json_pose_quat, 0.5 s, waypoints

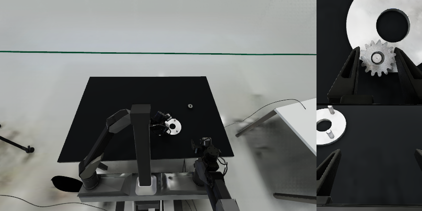R 144 -339 133, 89 -3 -45, -3 -100 2, 94. L 300 -140 31, 36 -54 -76, -83 -56 -1, 42. Camera -128 -49 930, 56 -3 -82, -3 -100 2
{"right": {"position": [0.144, -0.339, 0.133], "rotation": [0.016, 0.852, -0.005, 0.523], "gripper": 0.094}, "left": {"position": [0.300, -0.140, 0.031], "rotation": [0.160, 0.827, -0.443, 0.305], "gripper": 0.042}}

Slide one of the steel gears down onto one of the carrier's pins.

{"left": {"position": [0.300, -0.141, 0.026], "rotation": [0.161, 0.827, -0.443, 0.307], "gripper": 0.029}}
